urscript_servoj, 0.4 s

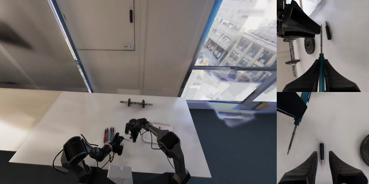R joints 41 115 -77 25 46 -66, 278 24 51, -3 32 -95, 100 1 -3, 22. L joints -50 94 -8 -15 -50 81, 238 106 67, 71 -45 -55, -53 18 -83, 9. Camera -100 -42 952, 71 4 -71, 6 -100 1
servoj([0.7175, 2.0144, -1.3359, 0.4412, 0.8017, -1.1440]) # right
rq_move(199) # right
servoj([-0.8643, 1.6448, -0.1455, -0.2607, -0.8765, 1.4186]) # left
rq_move(232) # left

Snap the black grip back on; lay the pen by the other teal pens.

servoj([0.7217, 2.0405, -1.3073, 0.4656, 0.7504, -1.1719]) # right
servoj([-0.8643, 1.6419, -0.1439, -0.2596, -0.8799, 1.4185]) # left
rq_move(255) # left
